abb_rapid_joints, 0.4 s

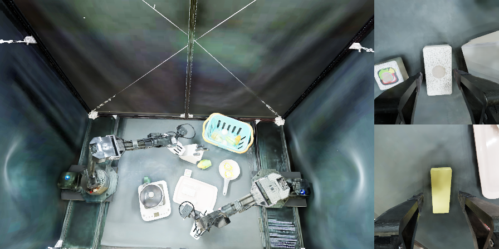R joints 25 23 11 0 55 61, -189 -93 22, -1 1 -100, 82 -57 -1, 47. L joints 25 23 11 11 41 -36, 220 64 20, 20 -16 -97, -60 -80 0, 45. Camera -212 12 1258, 43 -1 -90, 3 -100 3
T_ROB_R: MoveAbsJ [25.4,22.7,11.0,-0.5,54.7,61.4], vmax, fine, tool0;
T_ROB_R: g_MoveTo 47.4;
T_ROB_L: MoveAbsJ [25.2,23.3,11.4,10.8,41.3,-36.2], vmax, fine, tool0;
T_ROB_L: g_MoveTo 45.5;

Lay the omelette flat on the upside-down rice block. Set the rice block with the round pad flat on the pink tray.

T_ROB_R: MoveAbsJ [25.5,23.1,11.6,-0.6,54.7,61.3], vmax, fine, tool0;
T_ROB_R: g_MoveTo 47.0;
T_ROB_L: MoveAbsJ [25.2,23.4,11.4,10.9,41.2,-36.4], vmax, fine, tool0;
T_ROB_L: g_MoveTo 44.6;
